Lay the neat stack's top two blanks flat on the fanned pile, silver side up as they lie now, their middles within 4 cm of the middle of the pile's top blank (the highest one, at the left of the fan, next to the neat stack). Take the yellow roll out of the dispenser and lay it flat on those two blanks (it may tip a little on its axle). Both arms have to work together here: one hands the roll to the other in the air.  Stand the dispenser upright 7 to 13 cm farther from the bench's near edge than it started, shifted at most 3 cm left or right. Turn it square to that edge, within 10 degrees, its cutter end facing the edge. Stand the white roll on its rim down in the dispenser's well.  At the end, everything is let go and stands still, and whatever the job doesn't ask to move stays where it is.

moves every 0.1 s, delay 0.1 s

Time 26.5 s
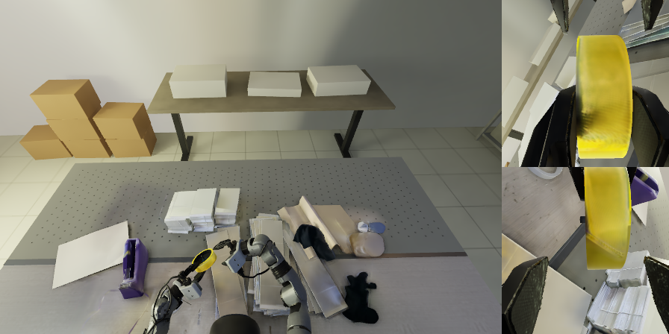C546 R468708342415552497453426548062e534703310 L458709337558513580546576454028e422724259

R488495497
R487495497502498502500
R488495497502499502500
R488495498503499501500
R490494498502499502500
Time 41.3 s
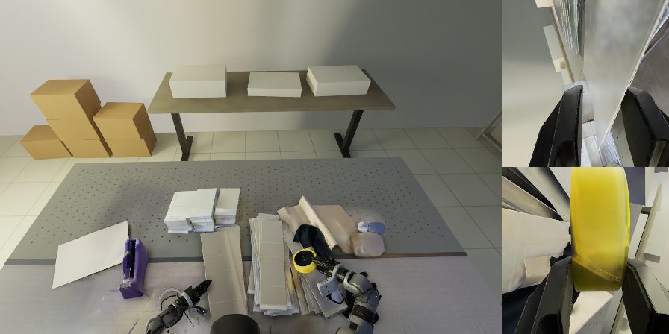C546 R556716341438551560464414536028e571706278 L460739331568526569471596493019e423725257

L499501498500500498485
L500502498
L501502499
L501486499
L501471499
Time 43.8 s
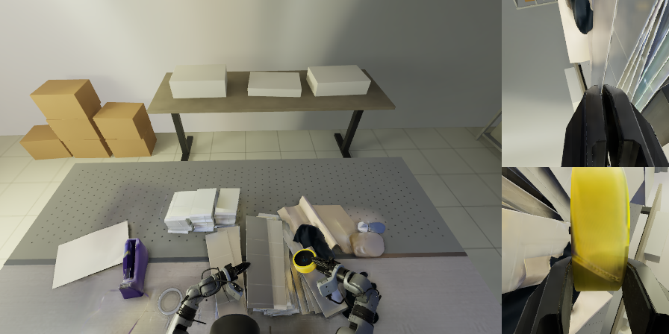C546 R556716341438551560464414536028e571706278 L500731345584522550475597499002e438730285

L537512507500507503499
L526514504500505503499
L513515501501503502499
L506511500501501509514
L508506499502502516509
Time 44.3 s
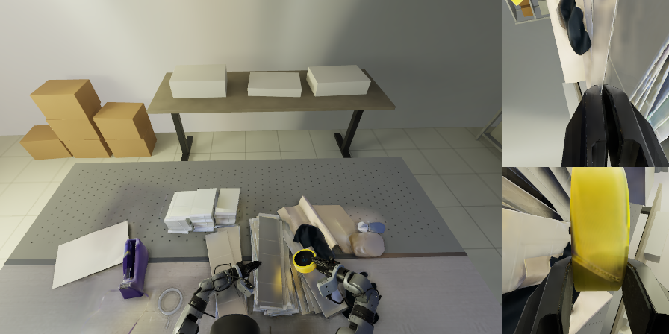C546 R556716341438551560464414536028e571706278 L509737348586525545473596499003e445728291

L509503499503502521515
L510503498503502521509
L508502499502501514505
L506500499502501507500
L490497500502501503500
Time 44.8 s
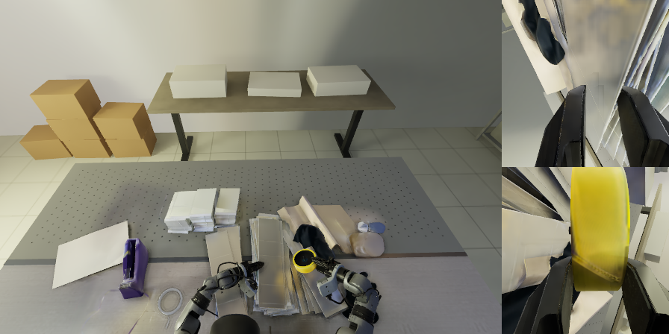C546 R556716341438551560464414536028e571706278 L511740347578544545451587500019e445726293

L475495501503502501500
L468494500502502500500
L470489491502496500514
L472486484501489502514
L481484486502489501508
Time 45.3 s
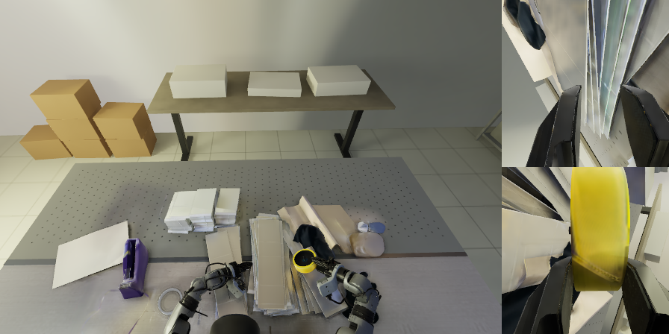C546 R556716341438551560464414536028e571706278 L497741347573548548447585497028e437726290

L484483488503489501514
L484488488503489502513
L483490488502489503507
L488491492503492502500
L490495494502490503500
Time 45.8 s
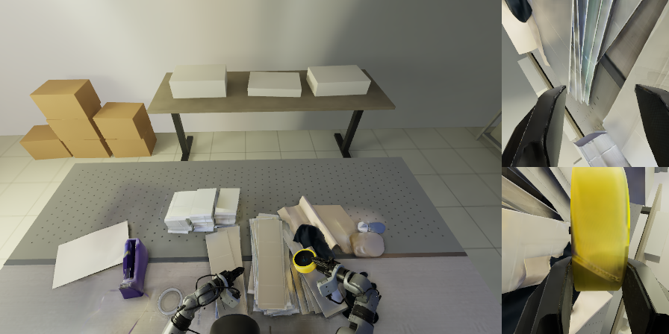C546 R556716341438551560464414536028e571706278 L489737340563550560446583488045e433729279

L492498495502489504500
L494498497502491503500
L498500500502495502500
L502503501
L505506501
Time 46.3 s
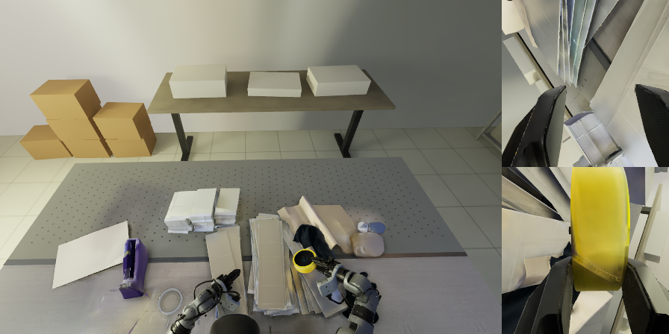C546 R556716341438551560464414536028e571706278 L485737338554551567445582482045e433731275

L504506501
L504506501
L504506501
L503504501
L502502501
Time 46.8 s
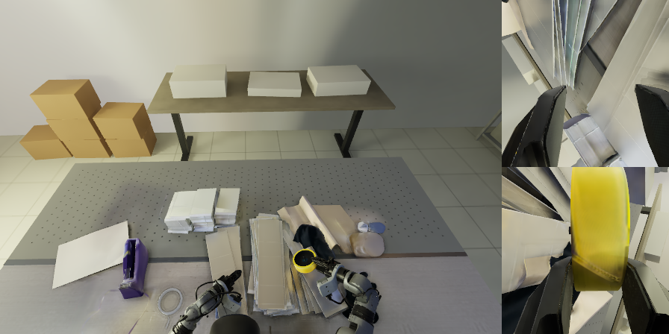C546 R556716341438551560464414536028e571706278 L486740338553551567445582482045e434732274

L502500501
L502500500
L503500500
L503500500
L502499500
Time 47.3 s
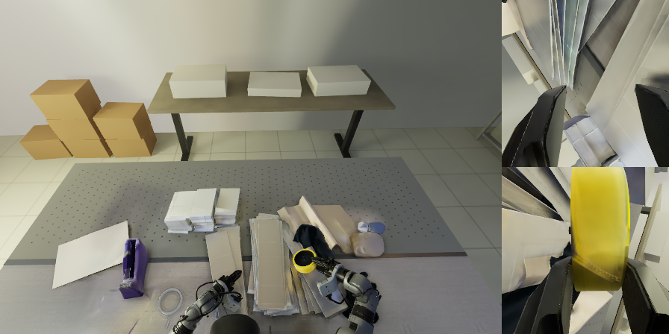C546 R556716341438551560464414536028e571706278 L486740339553551567445581482045e434732274

hold
hold
hold
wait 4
L511500503
L521500506
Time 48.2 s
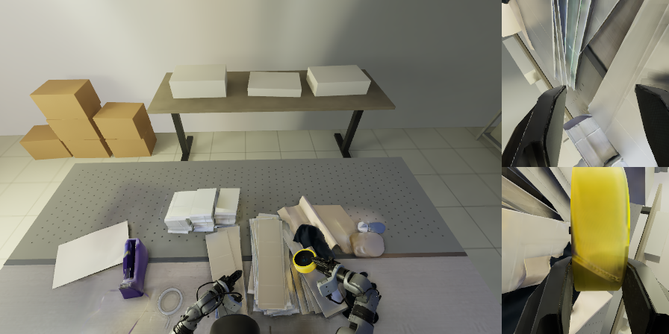C546 R556716341438551560464414536028e571706278 L487740339553550568445581483045e435732275

L520504505
L512510503
L505509502
L502506501
L495503499
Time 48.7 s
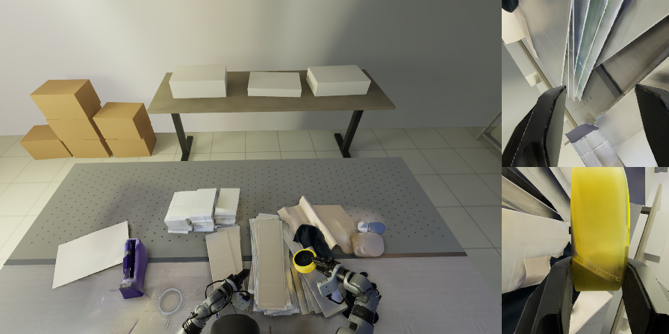C546 R556716341438551560464414536028e571706278 L494741340553551568445581483045e439734277

L490502497
L486501495
L488499494
L488499494
L488499494
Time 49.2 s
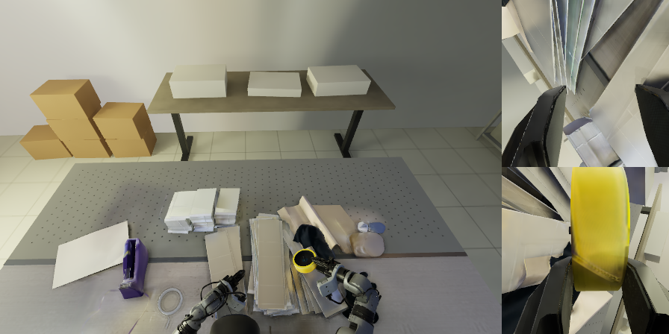C546 R556716341438551560464414536028e571706278 L489741339552551569444581483045e436733275

L487498494
L487498494
L491491495
L495484497
L484486493500501498507
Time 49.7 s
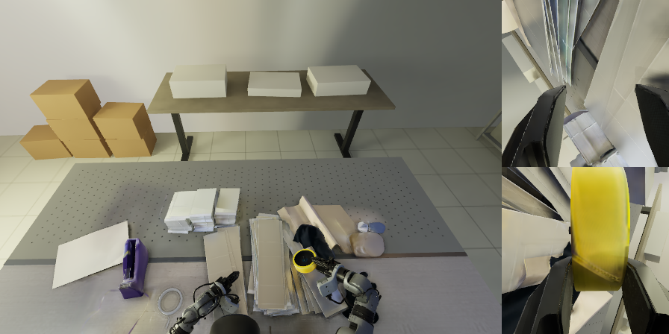C546 R556716341438551560464414536028e571706278 L484739338553551568444581483045e431730272

L471491490501501496507
L463495487501502495500
L464491488502503493500
L464492489502502493500
L467492490502501494500
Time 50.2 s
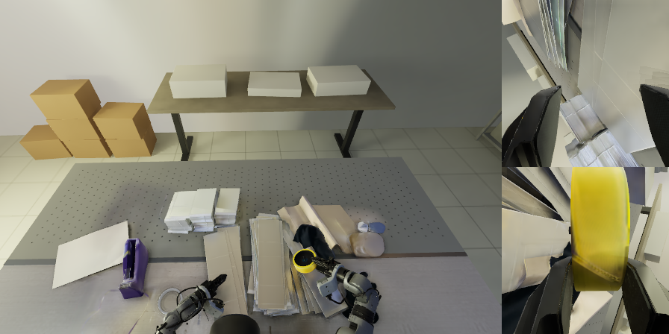C546 R556716341438551560464414536028e571706278 L470737333556548567447583485051e422723264

L475492493502501495500
L479495495501500496500
L481498496501500496500
L482500496500499496500
L484500497501499497500
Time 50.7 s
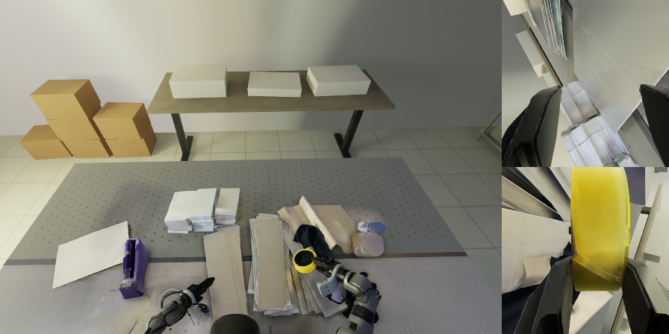C546 R556716341438551560464414536028e571706278 L461736330560543567452587487051e418717257

L487500498
L488501498500500498500
L487502498
L487502497
L488502497500499499500
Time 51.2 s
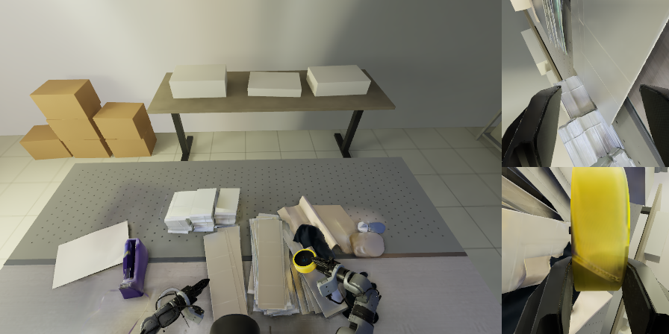C546 R556716341438551560464414536028e571706278 L457736329562541567455588488051e417716256

L491501498
L493501499
L495500500
L495500500
L496500500
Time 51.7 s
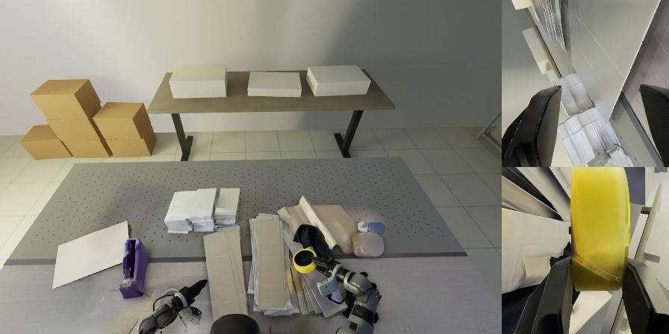C546 R556716341438551560464414536028e571706278 L455737329562540568456589488051e417715255

L496500500
L497500500
hold
hold
hold
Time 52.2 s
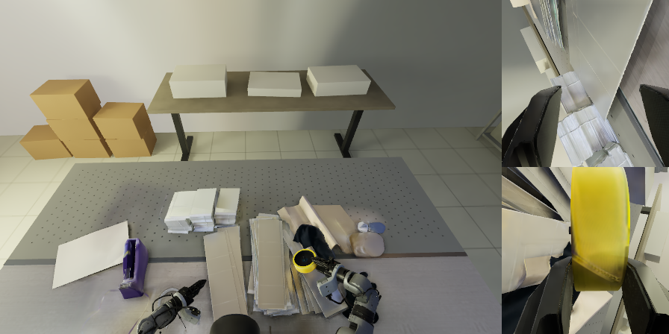C546 R556716341438551560464414536028e571706278 L454737329561540568455589488051e417715255

hold
hold
hold
L508511502501501496500
L515522505502502492500
L514524504502502495500
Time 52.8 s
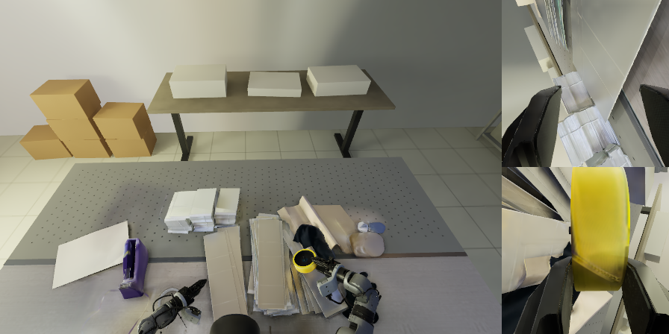C546 R556716341438551560464414536028e571706278 L455738330563536568460591489051e418716255

L510518501500502498500
L513509501
L518504504
L518502505
L515502504
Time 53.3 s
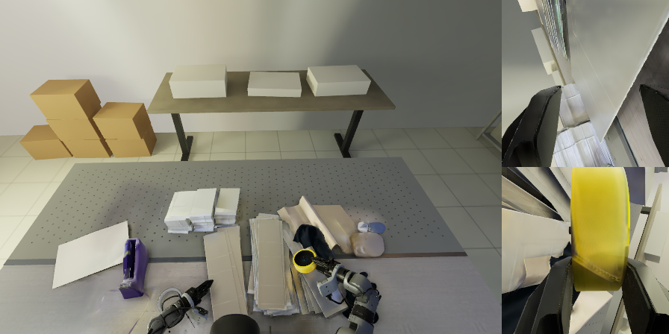C546 R556716341438551560464414536028e571706278 L461743331566533568464593490051e421722257

L508499502501501499493
L504495500502501497493
L501492499502501495481
L501489499502500493485
L500491499502500493476
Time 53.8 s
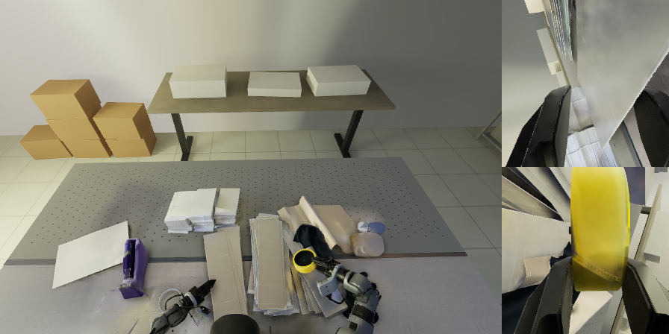C546 R556716341438551560464414536028e571706278 L463741331567530568467594491035e422723258

L500493500502500493482
L500498500502501495476
L500500499501501497484
hold
L502501500
